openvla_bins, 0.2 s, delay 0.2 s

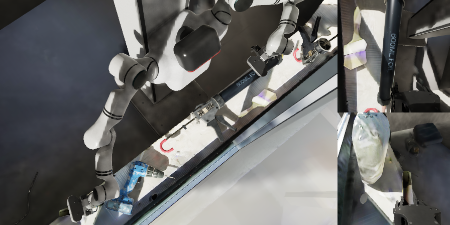R -381 417 1417, -47 40 79, -35 -90 25, 33. L 414 -263 1492, 1 -6 100, -67 -74 -4, 63. Camera 1495, 0 -25 -97

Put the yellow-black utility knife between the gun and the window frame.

128 122 112 128 128 127 0 128 128 128 128 128 128 255
